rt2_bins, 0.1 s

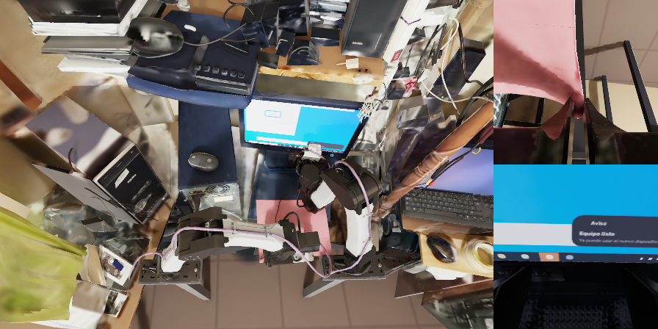R 424 -197 86, 98 -19 -2, -19 -98 3, 86. L 29 -20 29, -1 2 -100, -100 -7 1, 9. Camera -169 40 1002, 51 0 -86, -2 -100 -1

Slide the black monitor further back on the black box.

0 132 127 134 131 123 126 1 128 128 128 128 128 128 255
